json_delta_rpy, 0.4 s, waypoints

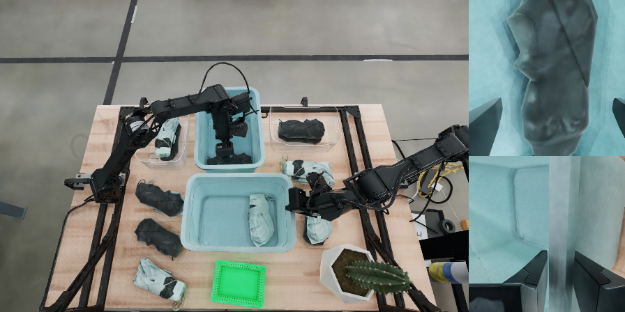R -88 -149 174, 3 68 -73, -2 -73 -68, 16. L 143 45 73, -43 -13 -89, -90 -5 44, 80. Camera -260 7 934, 41 1 -91, 0 -100 -1

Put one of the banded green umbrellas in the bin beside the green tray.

{"right": {"rotation": {"roll": 0.1, "pitch": -0.1, "yaw": 0.0}, "grip": 0.00}, "left": {"position": {"x": -9.3, "y": 28.9, "z": 74.5}, "rotation": {"roll": -2.6, "pitch": -3.4, "yaw": -1.8}, "grip": 1.00}}
